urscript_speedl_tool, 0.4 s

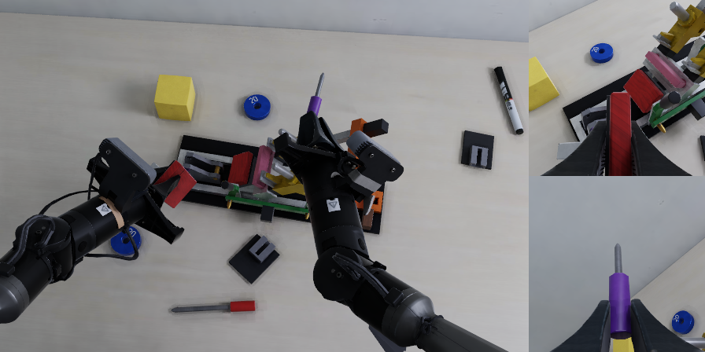R 66 672 372, -13 18 98, 65 75 -5, 14. L -143 775 338, 51 56 66, 76 7 -65, 14. Camera 951, 0 91 41, 100 0 0

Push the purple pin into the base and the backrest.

speedl(in_tool([-0.112, -0.017, -0.010, 0.03, -0.20, -0.06]), a=5) # right
rq_move(255) # right
speedl(in_tool([0.026, -0.029, 0.003, -0.05, 0.08, -0.33]), a=5) # left
rq_move(255) # left
